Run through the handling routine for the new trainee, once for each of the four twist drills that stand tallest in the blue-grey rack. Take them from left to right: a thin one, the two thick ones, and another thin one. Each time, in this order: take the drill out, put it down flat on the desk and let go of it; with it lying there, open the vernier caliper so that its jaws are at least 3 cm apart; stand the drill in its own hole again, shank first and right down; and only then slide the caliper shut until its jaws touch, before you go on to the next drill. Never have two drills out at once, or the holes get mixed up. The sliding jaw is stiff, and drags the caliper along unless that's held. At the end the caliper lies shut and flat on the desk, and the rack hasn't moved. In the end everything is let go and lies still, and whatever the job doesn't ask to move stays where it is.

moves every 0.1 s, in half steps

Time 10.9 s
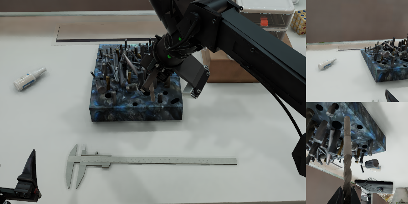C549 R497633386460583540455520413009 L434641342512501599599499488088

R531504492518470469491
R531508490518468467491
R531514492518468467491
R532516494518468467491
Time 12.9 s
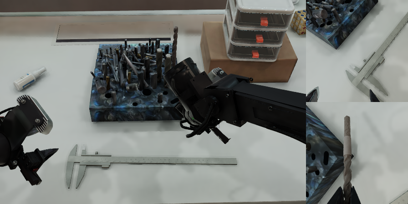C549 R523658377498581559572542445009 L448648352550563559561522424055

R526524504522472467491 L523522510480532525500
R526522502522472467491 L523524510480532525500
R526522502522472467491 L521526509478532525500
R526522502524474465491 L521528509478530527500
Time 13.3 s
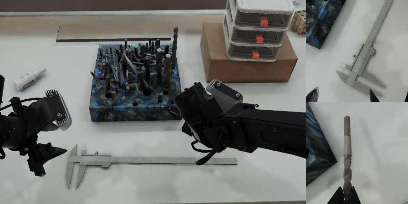C549 R528665375501574567588531463009 L452653355549578539541519411055

R524522504524474465491 L519528509478530527500
R524520504522474467491 L520530507478532525500
R522516503522474469491 L518528505478530525500
R518512505520478473491 L514524503481528523500
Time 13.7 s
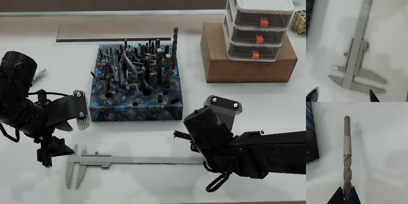C549 R533671373502567574597516483009 L456659359541589519521511403055

R512504507517484481491 L510516501485520515500
R509500509515488485491 L508514499485516513500
R512504507513490485491 L508512499487516511500
R514506505511492485491 L508510499487516511500
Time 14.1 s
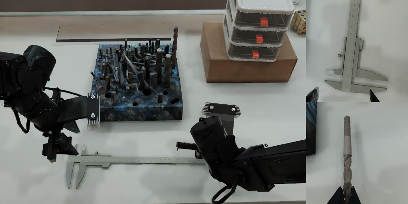C549 R534673373501562578600507493009 L458662360534594508509505401055

R512504505511494487491 L506508496489512509500
R512504505511494489491 L506508496489512509500
R510504507511494489491 L506508496489514509500
R510502507509494491491 L504506496489512509500
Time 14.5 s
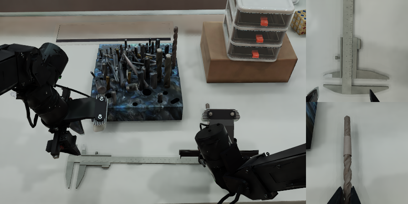C549 R535675373500559581600500499009 L459664361529596500502500400055

R508498506506498494491 L502502494494506506500
R504496506 L501498492
R502496506 L500496494
R502498504 L500496494
R502498504 L500496494
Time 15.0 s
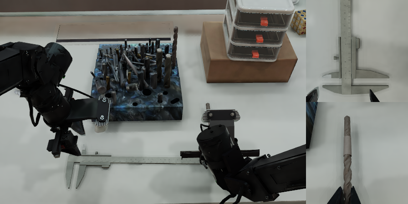C549 R536675373500558581600499500009 L459665361527596499500499400055

R502496504 L500496494
R502496504 L500496496
hold
hold
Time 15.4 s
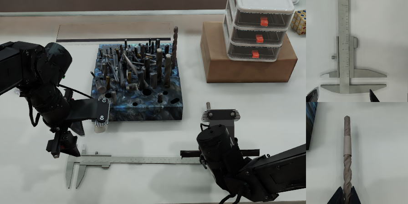C549 R536675373501557582600499500009 L459664360527596498500498400055

hold
hold
R500504500 L508512501
R498510500 L516524501
R498512500 L526542504
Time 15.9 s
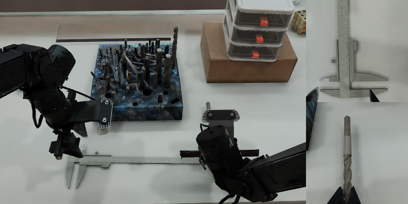C549 R536676374501557582600499499009 L461667360527596498499498400055

R498512498 L528550506500498498500
R498508498 L518534505
R500508496502500500491 L516528505
R500508496 L518530505500496498500
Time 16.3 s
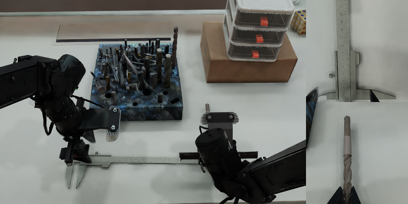C549 R536677373501556583600499500009 L464673361527596499499499400055

R500508498 L518534503
R498506498 L514524503
R498506498 L510518503
R500508498 L510518501
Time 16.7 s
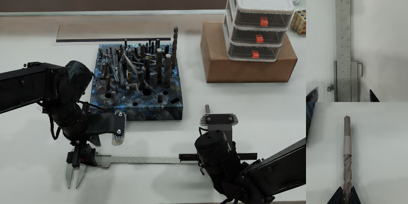C549 R536678373501556583600499499009 L466677362528596499500499400055

R500508498 L510520499
R498506496 L510520501
R500506496 L506516500
R500510496502500500491 L504516500
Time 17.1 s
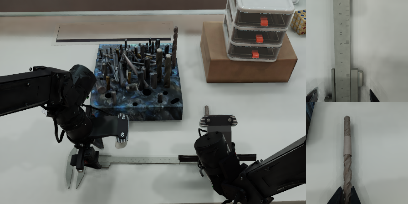C549 R535679373501556583600499500009 L468679362528596499500499400055

R498512496 L502516500
R498508498 L500514500
L500508500
L500506500
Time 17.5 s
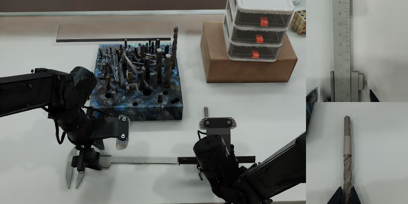C549 R535680373501555583600499500009 L468681362528596499500499400055

L500506498
L500506498
L500504498
L500502500
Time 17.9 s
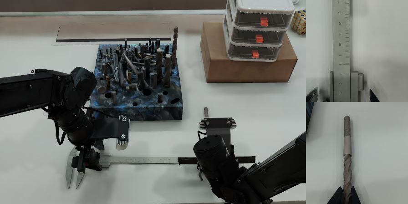C549 R535680373501555583600499500009 L468681362528596499500498400055

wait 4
R500502500 L500502500
R500506500 L500504500
R500504500500500500525 L500502500500498500464
R500504498498500498525 L500500500500498500464
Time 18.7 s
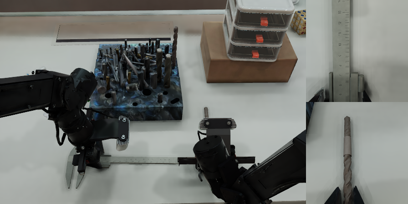C549 R535681373501554584600499499022 L468682362528596499501498400035

R501496492498500498518 L500500500500500500478
R501488486 L498500500500500500490
R502480470 L498500500500500500490
R501478456 L500500498500500500490
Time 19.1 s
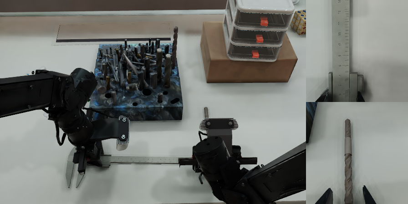C549 R535678371502554584600498499032 L468682362528596499501498400029

R503494450
R503510450
R504526464
R503530482
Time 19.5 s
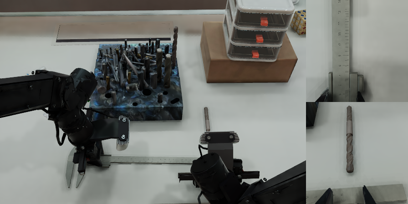C549 R535679362502555584600497500032 L468682362528596499501499400029

R503528490
R499522488
R501522486 L500494500
R503520488492496497500 L500488500
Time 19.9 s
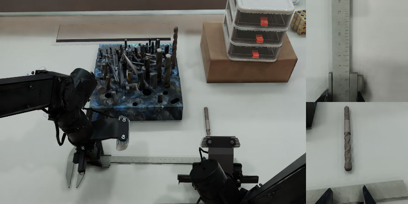C549 R535680362502551586600500497032 L468682361528596499501498400029

R503520488490496497500 L498490498
R501520488490494497500 L500490500
R501522488490496497500 L506490502
R503522488490496495500 L512490503
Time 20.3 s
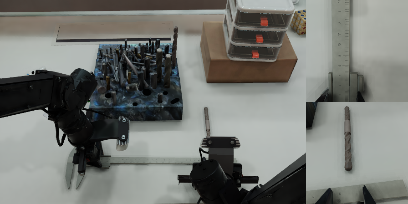C549 R535680362502551586600500497032 L468682361528596498502497400029

R503520488490496495500 L522490503
R503520488490496497500 L530490506
R503520488490494497500 L528492506
R503518490490494497500 L526490508
